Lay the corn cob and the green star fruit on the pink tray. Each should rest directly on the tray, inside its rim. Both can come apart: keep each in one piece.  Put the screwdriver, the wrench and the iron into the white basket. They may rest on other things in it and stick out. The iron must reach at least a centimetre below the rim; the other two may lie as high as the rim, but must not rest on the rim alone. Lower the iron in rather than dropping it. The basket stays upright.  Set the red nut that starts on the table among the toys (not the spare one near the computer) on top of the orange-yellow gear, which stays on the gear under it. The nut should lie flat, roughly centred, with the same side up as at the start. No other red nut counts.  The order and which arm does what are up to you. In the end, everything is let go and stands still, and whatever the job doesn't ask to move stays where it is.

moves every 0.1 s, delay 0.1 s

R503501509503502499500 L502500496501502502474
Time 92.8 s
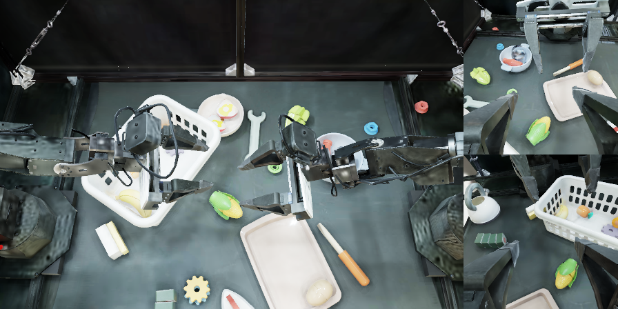C563 R499655313407536494498511599062 L489649319592539510512498401062

R507502519507504498500 L504501493502503504474
R512503530511507497500 L507502489503505506486
R516501538513509497500 L509498485504507506500
R515500534510508497500 L509497484504507505500
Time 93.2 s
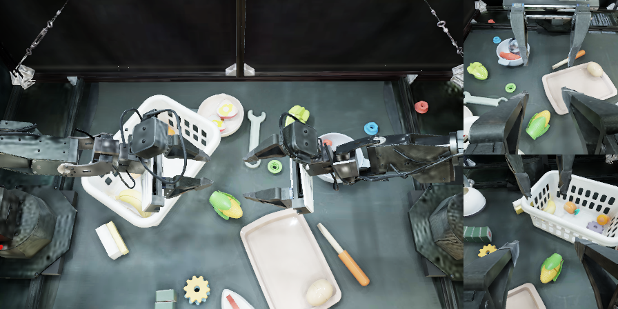C563 R502657321408540505504498600062 L490653316588546507508501400037

R516499534510508497500 L509498484504507505500
R518500536512508495500 L510498484504508505500
R518500534510508496500 L509497485503507504500
R520500533510508495500 L509498484503507505500
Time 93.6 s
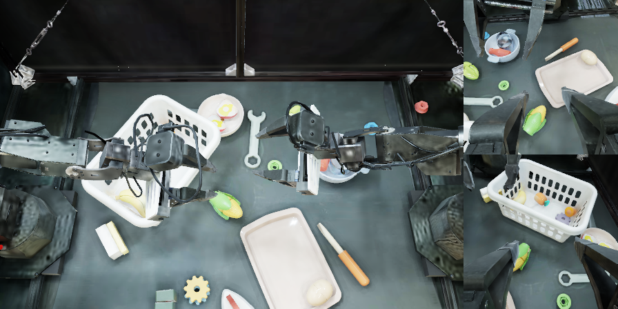C563 R508659333412544518512483598062 L492655312585553502499506400037

R523500534511508494500 L509498483503508505500
R521500531510507494500 L508498484504508505500
R523501532510507493500 L508498484503508505500
R525501532510507491500 L509497483504508505500
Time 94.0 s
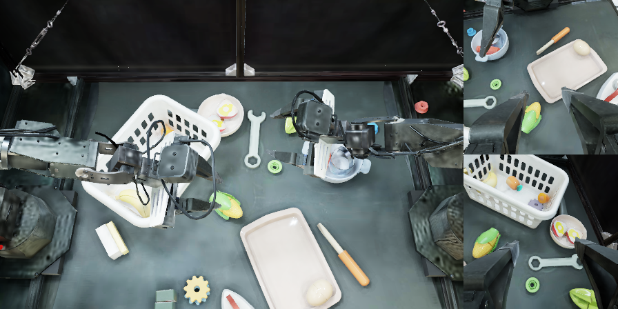C563 R515661344418549531517470594062 L494657308580560498490509401037

R525501530510506491500 L508497484503507504500
R527502529508506491500 L508497483503508504500
R529502530507506490500 L507498483504508504500
R529502529506506491500 L507497483504508504500
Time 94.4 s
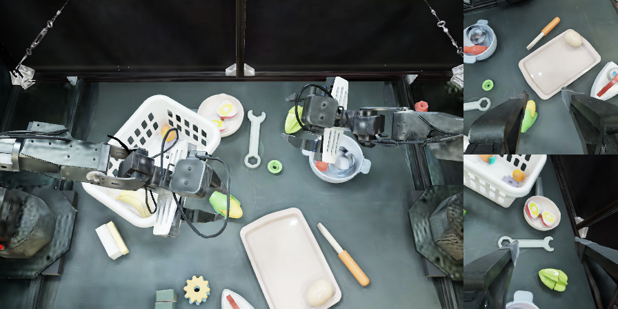C563 R524663355428555542516454587062 L496659303574567494482511402036

R530502527504506491500 L507497483504508504500
R532503526504506489500 L507497484503508504500
R532503525504506489500 L507497484503508504500
R533502524504505489500 L507497484503508504500
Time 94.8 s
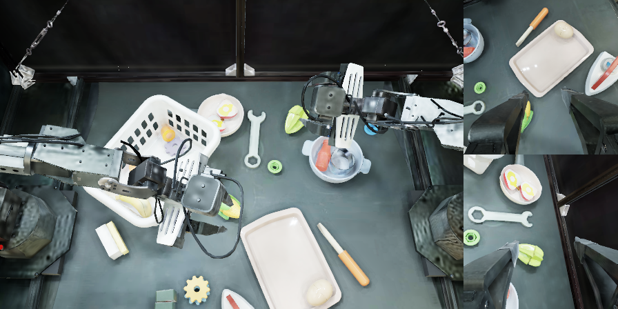C563 R536665364439562550514446583062 L497662299568573490472514405036

R535502524503505488500 L506497482503508504500
R536503523502505488500 L506497482503508504500
R538503521501504488500 L506497482504508504500
R537502520500503489500 L506497482504509504500
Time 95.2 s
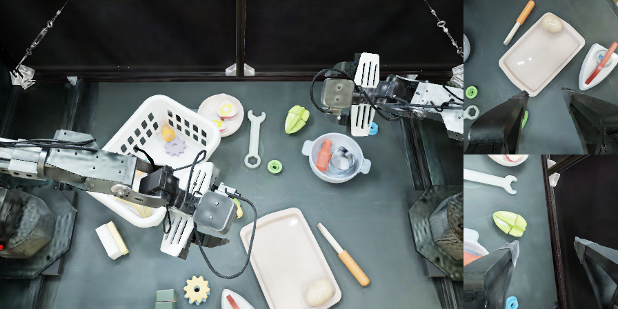C563 R548668372453569554506441580062 L498664294561578488463514408036

R535501518500504490500 L506497483504508504500
R535501516498504490500 L506497482504509504500
R536500515498502490500 L506497480504510504500
R531498513498502492500 L505496482503508503500
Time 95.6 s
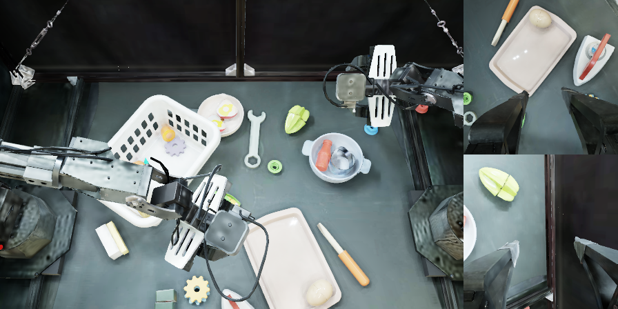C563 R562671377466577554497442582062 L499667289553584486453516413036

R531498512497502493500 L505496481503508504500
R533498511496501493500 L505498480503510504500
R527497510497502495500 L504496483503508503500
R529498508496502495500 L504497481503508504500
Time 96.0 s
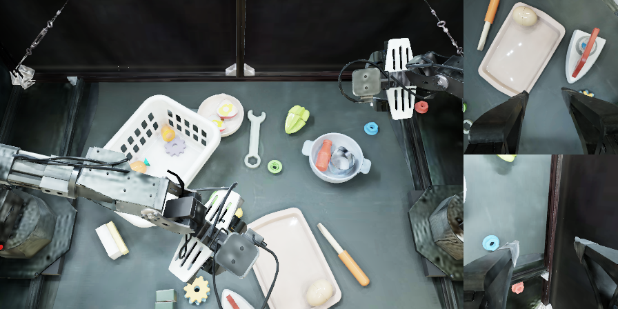C563 R574673380475583550492447584062 L500669284545588485444515419036

R531499507496500494500 L504498479504510504500
R524498506497501497500 L504496483502508502500
R526498505496502497500 L503497483502508503500
R530499503495500495500 L504497482502509504500
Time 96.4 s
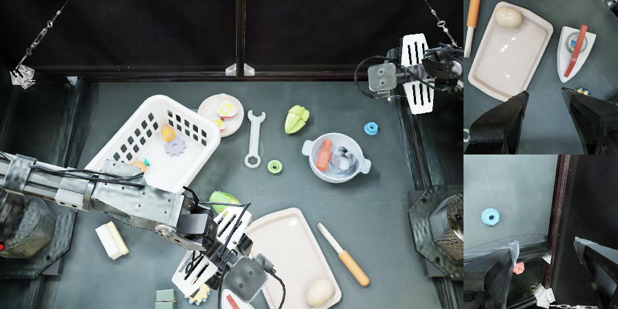C563 R584675381481588544486453587062 L500672279538591485436514425036

R527499504496501495500 L503497483502508503500
R529501502494501495500 L502497481502508503500
R532503500492500493500 L502499481502509503500
R532505500492501493500 L503498483502508503500
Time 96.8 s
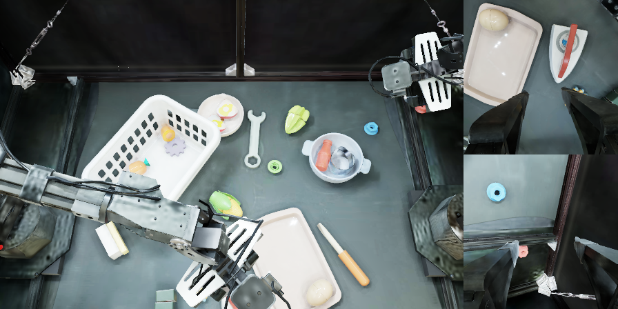C563 R595677381488592537481461590062 L501675275529594485428511432036

R533507498491500494500 L502500482502508503500
R534510495489499494500 L502501481502509504500
R531510495489500495500 L502500482502508503500
R527512495488500496500 L502501483501508503500
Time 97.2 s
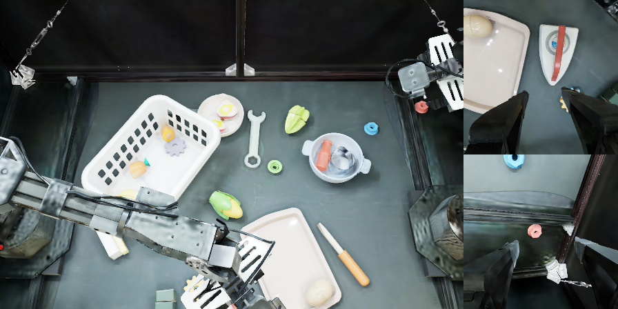C563 R607681378496597525477475594062 L501679270521597486421508439036

R523513495488499497500 L502502485501507503500
R520513496488500498500 L502502486501506503500
R516509497491500499500 L502499487501505502500
R509509499493500499500 L501499489500504501500
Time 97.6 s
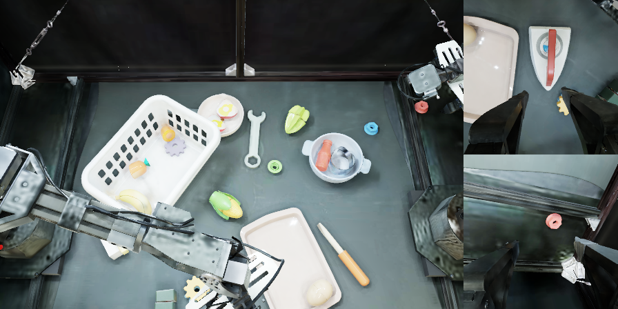C563 R614686376499599511475490596062 L501683267513598487417504444036

R506509500494500500500 L502499491500504501500
R504509500494500500500 L502499492500503500500
R504507501495501500500 L502498493500502500500
R503506501496501500500 L502496492499503500500
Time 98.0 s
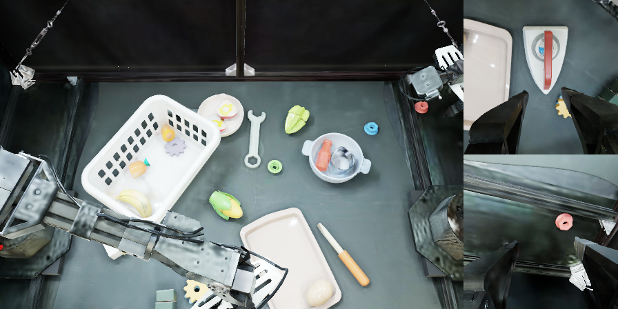C563 R616689375500600503475497597062 L501687266509599488416502446036

R503506501496500500500 L502496493
R503506501496500500500 L502496493499502500500
R503505501 L502495493
R502502502 L502493493
